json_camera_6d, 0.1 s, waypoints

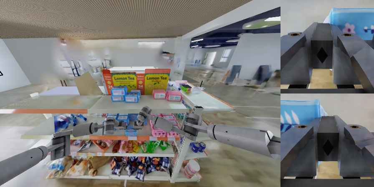R -30 372 830, -10 58 81, 100 6 8, 0. L -159 371 831, 16 55 82, 99 -9 -13, 0. Base. Camera 792, -1 -90 -43
{"right": {"position": [-0.030, 0.372, 0.830], "rotation": [0.001, -0.816, 0.579, 0.995, 0.059, 0.080], "gripper": 0.000}, "left": {"position": [-0.159, 0.371, 0.831], "rotation": [-0.001, -0.833, 0.553, 0.987, -0.091, -0.134], "gripper": 0.000}, "base": [0.000, 0.000, 0.000]}

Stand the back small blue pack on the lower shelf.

{"right": {"position": [-0.032, 0.369, 0.835], "rotation": [0.001, -0.817, 0.576, 0.995, 0.060, 0.082], "gripper": 0.000}, "left": {"position": [-0.157, 0.369, 0.835], "rotation": [0.001, -0.838, 0.546, 0.987, -0.087, -0.135], "gripper": 0.000}, "base": [0.000, 0.000, 0.000]}
